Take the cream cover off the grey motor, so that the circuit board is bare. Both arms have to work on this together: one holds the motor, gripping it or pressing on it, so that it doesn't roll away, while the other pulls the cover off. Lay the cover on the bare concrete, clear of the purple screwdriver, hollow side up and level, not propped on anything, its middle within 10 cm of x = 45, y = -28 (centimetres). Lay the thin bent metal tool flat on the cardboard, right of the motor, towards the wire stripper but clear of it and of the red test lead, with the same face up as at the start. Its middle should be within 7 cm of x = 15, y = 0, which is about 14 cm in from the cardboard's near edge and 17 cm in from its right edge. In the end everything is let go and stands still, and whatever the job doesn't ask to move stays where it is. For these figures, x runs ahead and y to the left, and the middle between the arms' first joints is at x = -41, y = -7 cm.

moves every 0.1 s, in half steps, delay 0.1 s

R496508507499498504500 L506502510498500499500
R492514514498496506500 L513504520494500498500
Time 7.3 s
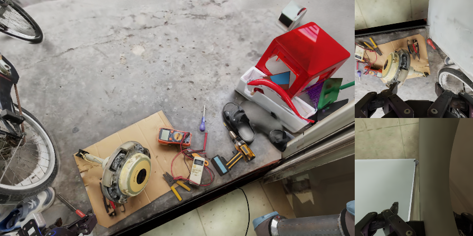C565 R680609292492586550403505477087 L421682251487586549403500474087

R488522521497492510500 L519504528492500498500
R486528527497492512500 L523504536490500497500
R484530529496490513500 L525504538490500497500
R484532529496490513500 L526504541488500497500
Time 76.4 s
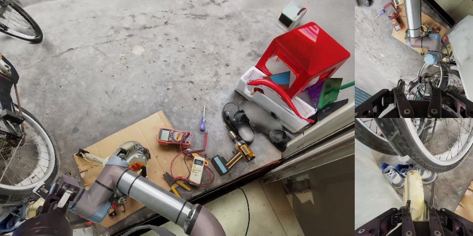C565 R371735254447583482534540585033 L440607259458574552448528419057

R494506498
R492506498
R492506498
R492506498500498500490
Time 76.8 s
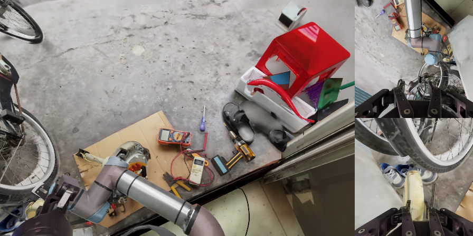C565 R370736254447583482534540585033 L440607259458574552448528419057

R494506498
R494506498
R494506498
R494504498
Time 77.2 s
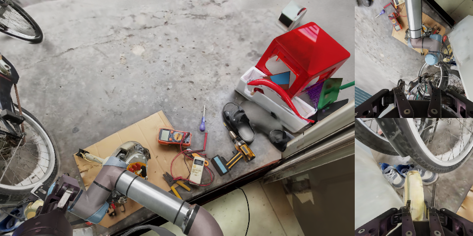C565 R370736254446583482533540586033 L440607259458574552448528419057

R495504496
R495504496
R495506496
R492506498
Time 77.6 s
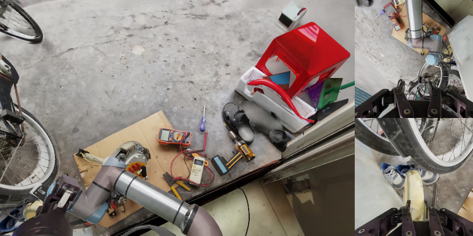C565 R369736253446583482533540586033 L440607259458574552448528419057

R492506498
R492506498
R494506498
R494506498
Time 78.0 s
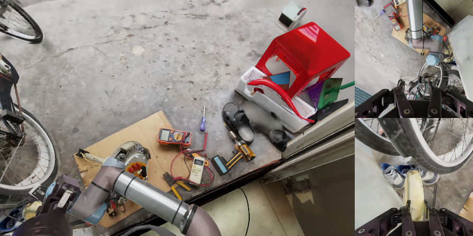C565 R368737253446583482533540586033 L440607259458574552448528419057

R494506498
R494506498
R494504498
R494504498500498500490
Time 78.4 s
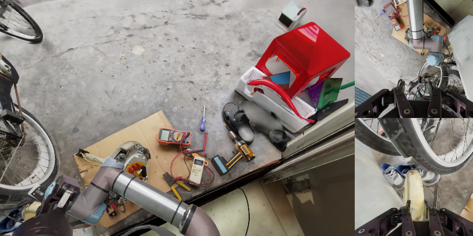C565 R367737252446583482533540586033 L440607259458574552448528419057

R494504498
R494506498
R494506498
R495506496
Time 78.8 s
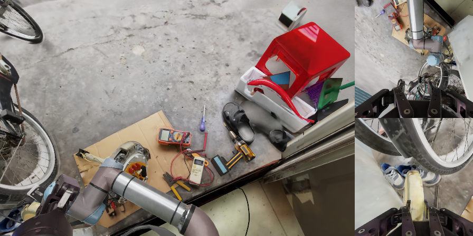C565 R366737252446582482532540586033 L440607259458574552448528419057

R493506496
R493506496
R492506498
R494506498
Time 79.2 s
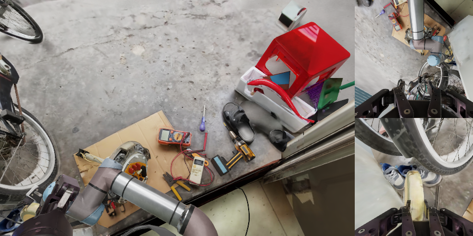C565 R365737251446582482532540586033 L440607259458574552448528419057

R494506498
R494506498
R494506498
R494504498
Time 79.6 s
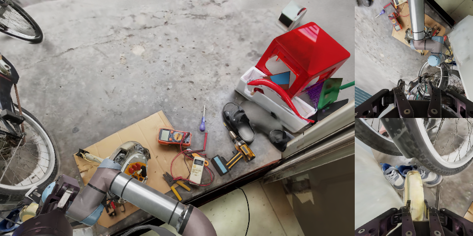C565 R364738251446582482532540586033 L440607259458574552448528419057

R494504498
R494504498
R494506498498498499490
R494506498
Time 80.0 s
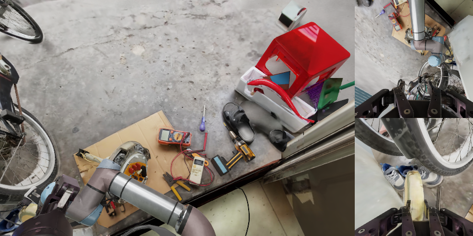C565 R363738251446582482532540586033 L440607259458574552448528419057

R494506498
R493506496
R493506496
R493506496
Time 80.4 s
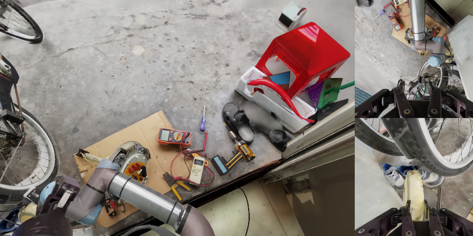C565 R363738250446582481531540586033 L440607259458574552448528419057

R494506498
R494506498
R494506498
R494506498
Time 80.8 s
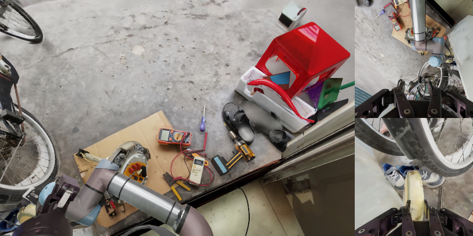C565 R362738250446582481531540586033 L440607259458574552448528419057

R494506498
R494506498
R494506498500498500490
R494504498
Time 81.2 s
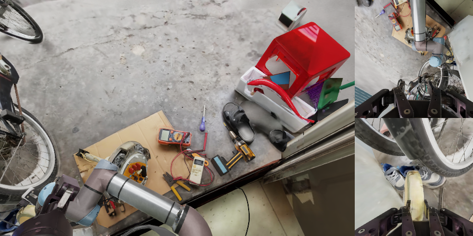C565 R361739250446582481531540586033 L440607259458574552448528419057

R496504499
R496504499
R498504499
hold
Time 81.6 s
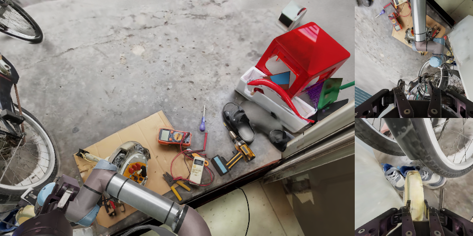C565 R360739249446582481531540586033 L440607259458574552448528419057

hold
hold
hold
hold
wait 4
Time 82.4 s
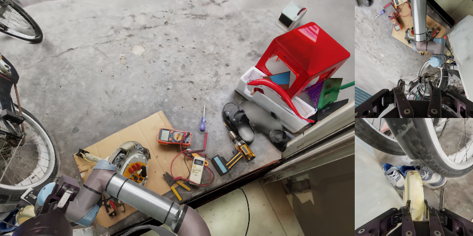C565 R360740249447582480530540586033 L440607259458574552448528419057

hold
R500500500
R498502499
R497502497
R497504497
R495504496
R495506495500498500490
R493506494
R494506492
R494506492
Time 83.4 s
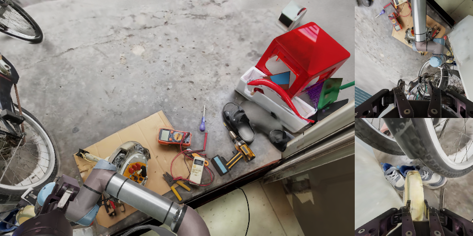C565 R360740249447582480530540586033 L440607259458574552448528419057

R494506492
R494504492
R494504492
R494504492501498498490
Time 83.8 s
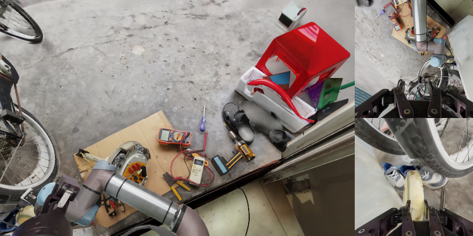C565 R359741249447582480530540587033 L440607259458574552448528419057

R494506492
R494506492
R496506493
R496506493500498500490
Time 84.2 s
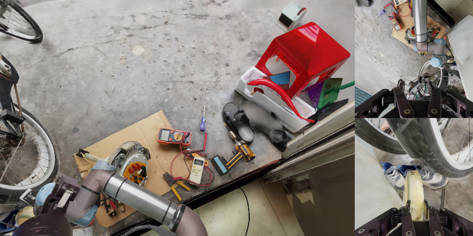C565 R358741248447583480530540587033 L440607259458574552448528419057

R496506493
R494506492
R494506492
R494506492500498500490
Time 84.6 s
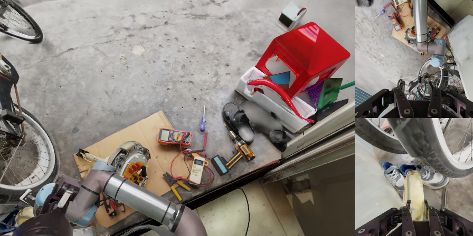C565 R358742248447583480529540587033 L440607259458574552448528419057

R494506492
R494506492
R494504492
R496506493500498500490
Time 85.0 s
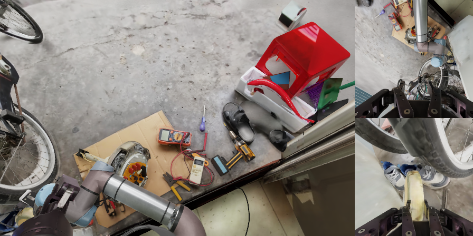C565 R357743248448583479529540587033 L440607259458574552448528419057

R496506493
R498508493
R498508493
R498508493
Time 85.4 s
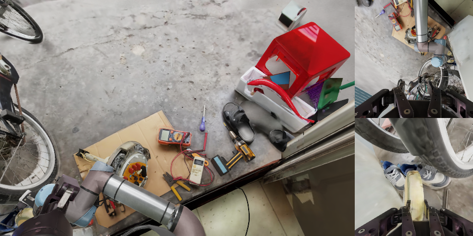C565 R357744247448583479528540587033 L440607259458574552448528419057

R498508493
R498510493
R497510495
R497510495
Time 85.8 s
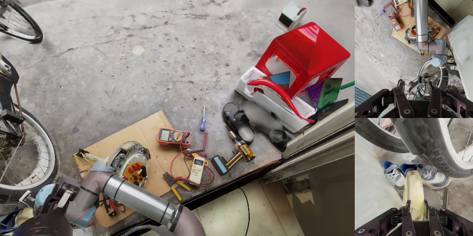C565 R357744247448582479528540587033 L440607259458574552448528419057

R499510496
R499508496
R500500500
hold
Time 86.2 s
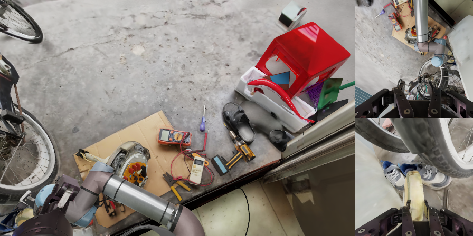C565 R357745247447582479528540587033 L440607259458574552448528419057

R502498501
R502496501
hold
hold
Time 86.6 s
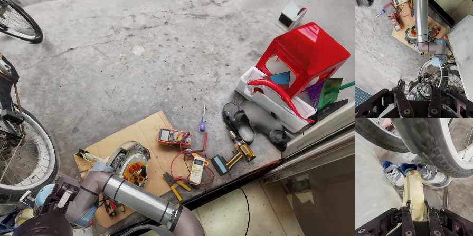C565 R357744247448583479528540587033 L440607259458574552448528419057

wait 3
R499500502499498502490
R501502502499496502490
R501502504
R501502504498494501490
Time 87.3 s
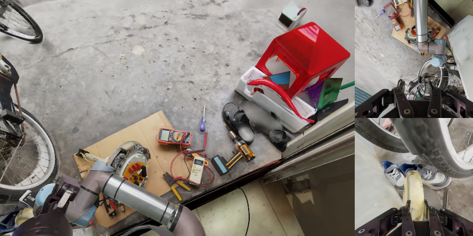C565 R357744247448582478527540587033 L440607259458574552448528419057

R501502504498492501490
R503502505498492501490
R503506505498494501490
R501506504
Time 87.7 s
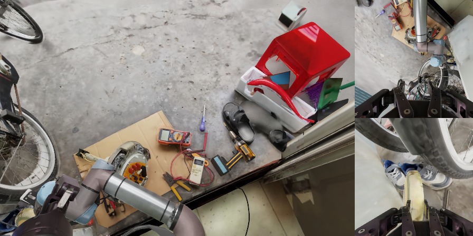C565 R357744248448582476524541588033 L440607259458574552448528419057

R501508502
R501510502
R500512500
R500508500
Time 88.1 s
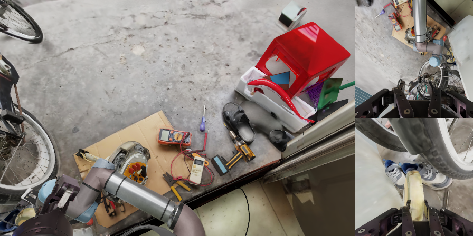C565 R357745248448581475523542588033 L440607259458574552448528419057

R500508500
R500500500
hold
R502498501
